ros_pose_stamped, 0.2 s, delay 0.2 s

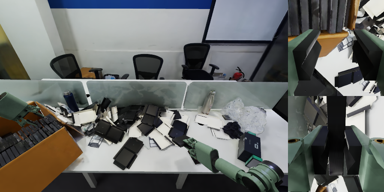R 513 -237 204, 78 28 -56, -52 -20 -83, 14. L 574 579 322, 33 -23 -92, 79 -46 40, 35. Base. Camera 99 -1 821, 82 0 -58, 1 -100 0
right_pose: {position: {x: 0.5126, y: -0.2374, z: 0.2038}, orientation: {x: -0.724, y: 0.503, z: -0.275, w: 0.383}}
right_gripper: {position: 0.0141}
left_pose: {position: {x: 0.5744, y: 0.5789, z: 0.3222}, orientation: {x: 0.850, y: 0.484, z: 0.089, w: 0.184}}
left_gripper: {position: 0.0347}
base: {forward: 0.0000, left: 0.0000, turn_left: 0.000}

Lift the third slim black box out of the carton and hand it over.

right_pose: {position: {x: 0.4861, y: -0.2917, z: 0.1810}, orientation: {x: -0.711, y: 0.531, z: -0.279, w: 0.368}}
right_gripper: {position: 0.0108}
left_pose: {position: {x: 0.5550, y: 0.6844, z: 0.3052}, orientation: {x: 0.872, y: 0.476, z: 0.088, w: 0.076}}
left_gripper: {position: 0.0362}
base: {forward: -0.0001, left: -0.0001, turn_left: -0.001}
